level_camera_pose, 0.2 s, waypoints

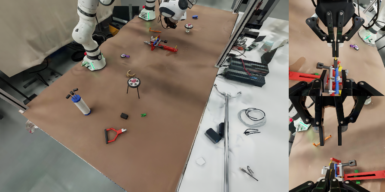R 199 606 1171, -11 73 67, 77 49 -41, 5. L 243 590 1230, -65 60 -47, -76 -50 41, 31. Camera 852, -1 82 57, 100 2 0
R550652543489573567577549459005 L561647558435560453424450541031

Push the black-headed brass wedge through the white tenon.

R550652543489573567577549459000 L557651556434560454425449542030
